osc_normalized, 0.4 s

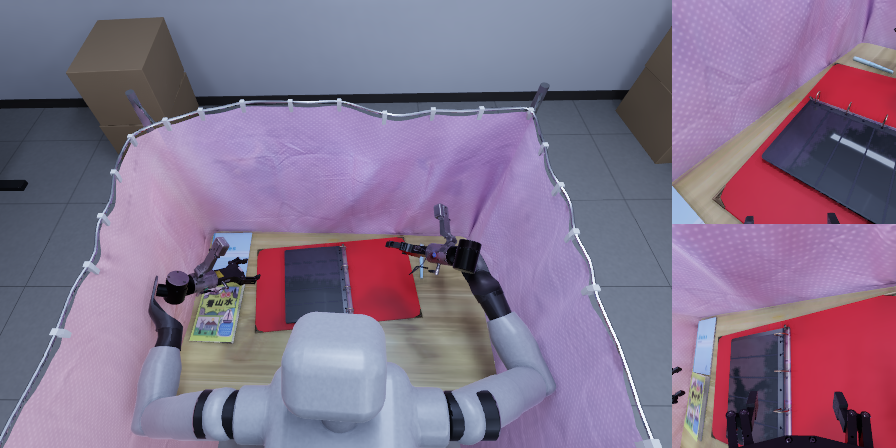R 520 -172 183, 49 61 -62, 7 -74 -67, 71. L 480 307 120, 53 -64 -56, -76 -64 1, 71. Camera -123 -12 1240, 57 3 -82, 1 -100 -3

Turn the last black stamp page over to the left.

[-0.001, -0.002, -0.003, 0.000, 0.000, 0.000, -1.00, -0.001, -0.003, -0.003, 0.000, 0.000, 0.000, -1.00]
